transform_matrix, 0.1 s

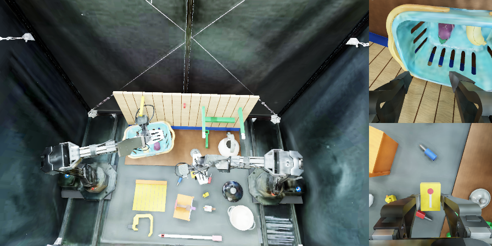R 39 -72 93, -5 21 -98, 98 22 0, 34. L 200 155 191, 48 -13 -86, -20 95 -25, 56. Camera -216 12 1228, 44 -1 -90, 2 -100 2
right matrix: -0.213 0.976 -0.045 0.039 0.954 0.217 0.205 -0.072 0.210 0.001 -0.978 0.093; gripper: 0.034
left matrix: -0.851 -0.202 0.485 0.200 -0.298 0.946 -0.129 0.155 -0.433 -0.254 -0.865 0.191; gripper: 0.056

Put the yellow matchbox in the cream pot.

right matrix: -0.214 0.976 -0.045 0.038 0.953 0.218 0.208 -0.071 0.213 0.002 -0.977 0.094; gripper: 0.000
left matrix: -0.851 -0.202 0.485 0.200 -0.298 0.946 -0.129 0.155 -0.432 -0.254 -0.865 0.191
